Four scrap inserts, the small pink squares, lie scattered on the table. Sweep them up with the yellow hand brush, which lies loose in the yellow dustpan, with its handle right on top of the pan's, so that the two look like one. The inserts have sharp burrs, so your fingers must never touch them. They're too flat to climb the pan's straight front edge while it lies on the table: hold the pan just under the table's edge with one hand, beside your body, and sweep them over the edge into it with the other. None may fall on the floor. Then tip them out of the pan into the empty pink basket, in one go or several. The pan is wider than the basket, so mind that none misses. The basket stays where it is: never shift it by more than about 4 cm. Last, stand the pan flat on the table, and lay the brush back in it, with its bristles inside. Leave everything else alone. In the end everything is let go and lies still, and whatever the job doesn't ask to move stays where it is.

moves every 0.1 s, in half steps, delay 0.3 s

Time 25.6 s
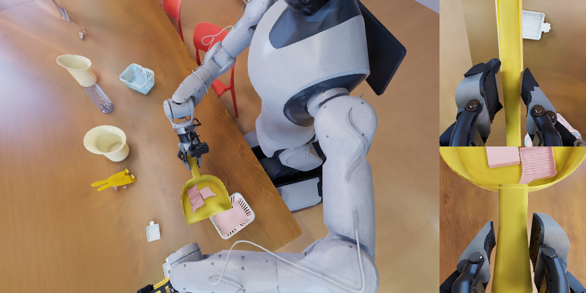C564 R474702321521563426410483460036e500665437 L464699230471594484454501589020e558615243

R497496483501494504490
R497498493
hold
R502498498
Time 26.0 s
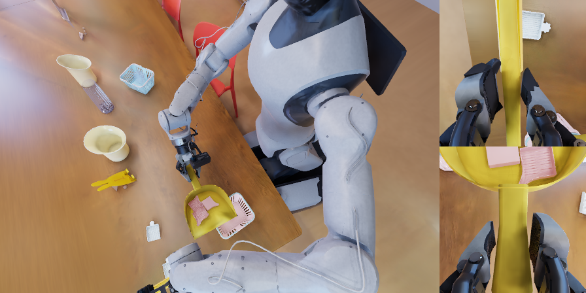C564 R474700311525564427415478452036e493660428 L464699230471594484454501589020e558615243

R503496496
R503498496
hold
hold
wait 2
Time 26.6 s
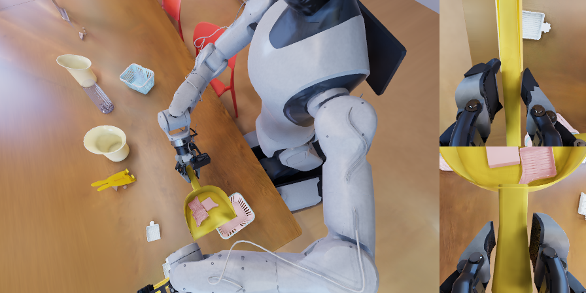C564 R474700310525564427416477451036e492659428 L464699230471594484454501589020e558615243

R503494505496500507490
R509490508493502513490
R517486518489502522490
R524482525486502530490e499492569
R526472525496500530490e487482557
R519470526509498528490
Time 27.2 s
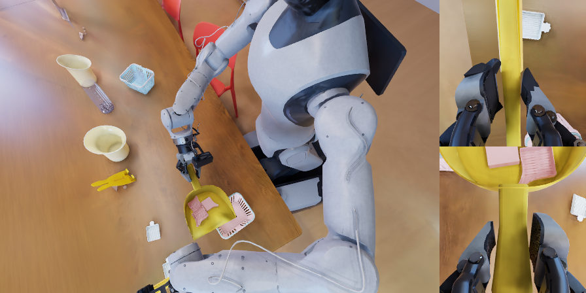C564 R475698311519563425417469453036e492660431 L464699230471594484454501589020e558615243

R510454510516498523490
R507450505525498517490
R505444493527498516490
R507444485527500516490e454450436
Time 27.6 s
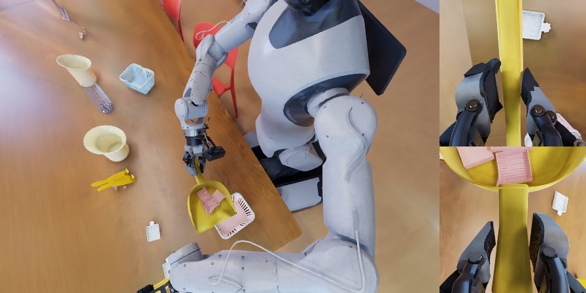C564 R478693315505566425425453453036e491658438 L464699230471594484454501589020e558615243

R513450476527500516490e452438423
R512454472529498516490
R511458467528498514490
R511460465526500511490
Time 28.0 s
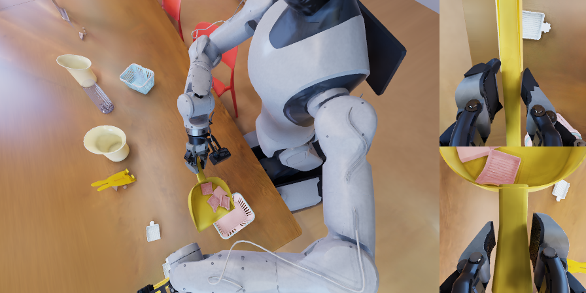C564 R480684315497581441429457444036e485651428 L464699230471594484454501589020e558615243

R509472473519500508490e476422436
R508478479511500506490e477424461
R493488495509500508490
R496496497
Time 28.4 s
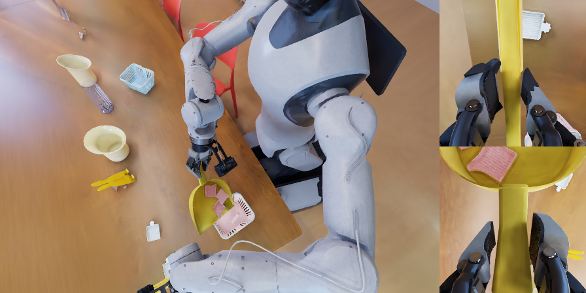C564 R482677310491591459431464437036e480640412 L464699230471594484454501589020e558615243

hold
hold
hold
hold
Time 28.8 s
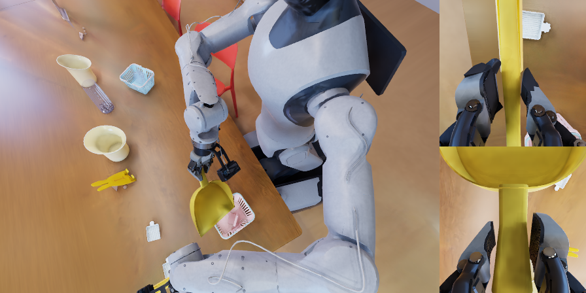C564 R483675308489592462432465435036e477631407 L464699230471594484454501589020e558615243

hold
hold
hold
R493506505497504495490
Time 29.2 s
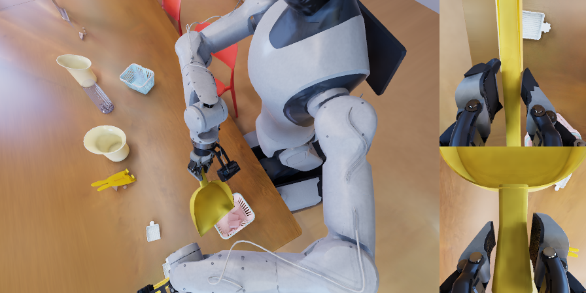C564 R483675308489592463432465435036e477631408 L464699230471594484454501589020e558615243

R488512510494506491490
R475526522488512479490e485502556
R469534531483516472490e485508575
R453546544482522468490
R453554544477526461490
R460558539478536465490
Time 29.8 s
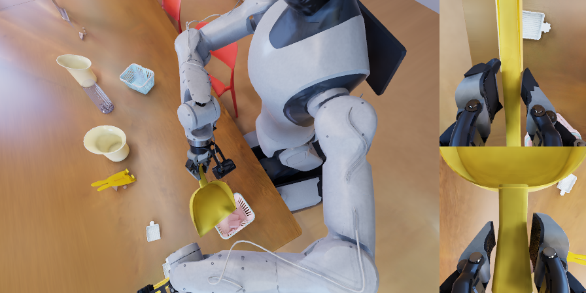C564 R481678310497590456426469441036e476634415 L464699230471594484454501589020e558615243

R467558532481544472490
R489552514483546480490
R497548505489550486490
R511542498488550487490
